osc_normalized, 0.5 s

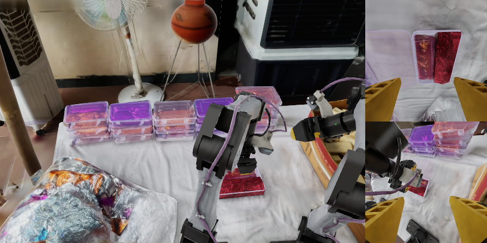R 248 -175 251, 46 50 -74, 40 -85 -33, 79. L 278 -9 105, -1 0 -100, -100 -7 1, 92. Camera -354 219 855, 74 -4 -67, -5 -100 0

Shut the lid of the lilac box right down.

[0.000, 0.000, 0.000, 0.000, 0.000, 0.000, -0.70, 0.386, 0.021, -0.036, 0.002, 0.056, -0.004, -1.00]
